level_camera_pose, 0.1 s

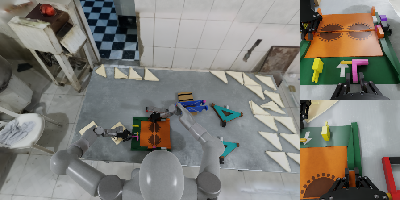R -2 1200 489, -72 69 1, 2 0 100, 12. L -141 1208 351, 89 46 2, 3 -1 -100, 20. Camera 1227, 0 87 49, 100 0 0
R500800372428569501502500600012 L465802338589546502503499400020

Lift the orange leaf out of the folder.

R500799372428569501502500600000 L465802338589546502503500400021
